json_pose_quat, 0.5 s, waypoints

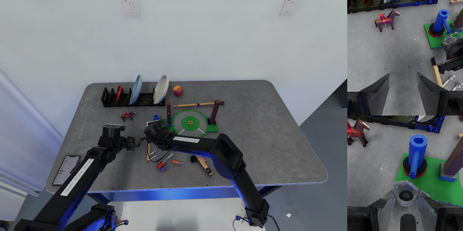R 412 118 59, 74 20 -64, 24 -97 -2, 31. L 317 254 141, 69 -6 -72, -12 -99 -4, 40. Camera -106 49 832, 63 -3 -78, -4 -100 1
{"right": {"position": [0.412, 0.118, 0.059], "rotation": [0.062, -0.899, -0.105, -0.421], "gripper": 0.031}, "left": {"position": [0.317, 0.254, 0.141], "rotation": [0.005, 0.926, -0.062, 0.371], "gripper": 0.040}}

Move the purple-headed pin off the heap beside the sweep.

{"right": {"position": [0.418, 0.114, 0.053], "rotation": [0.048, -0.901, -0.097, -0.420], "gripper": 0.000}, "left": {"position": [0.316, 0.254, 0.142], "rotation": [0.007, 0.926, -0.065, 0.371], "gripper": 0.041}}
